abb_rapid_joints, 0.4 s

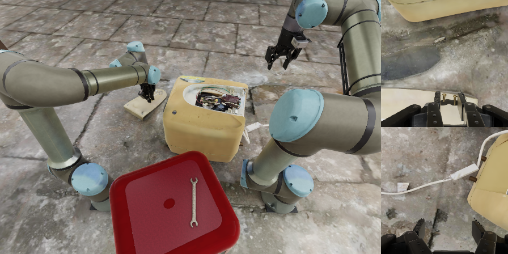R joints 76 -97 86 -79 -90 -23, 451 -377 399, -1 0 -100, -17 99 0, 70. L joints 62 -78 105 -114 -96 -92, 513 251 140, -9 -7 -99, -90 43 5, 27. Camera -271 1 888, 61 1 -79, 1 -100 -1
T_ROB_R: MoveAbsJ [76.0,-97.3,85.5,-78.7,-90.3,-23.1], vmax, fine, tool0;
T_ROB_R: g_MoveTo 70.3;
T_ROB_L: MoveAbsJ [62.4,-78.4,104.6,-114.0,-96.1,-91.5], vmax, fine, tool0;
T_ROB_L: g_MoveTo 27.1;

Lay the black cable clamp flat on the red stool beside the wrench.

T_ROB_R: g_MoveTo 70.2;
T_ROB_L: MoveAbsJ [54.8,-93.5,111.0,-106.1,-94.3,-85.2], vmax, fine, tool0;
T_ROB_L: g_MoveTo 0.0;
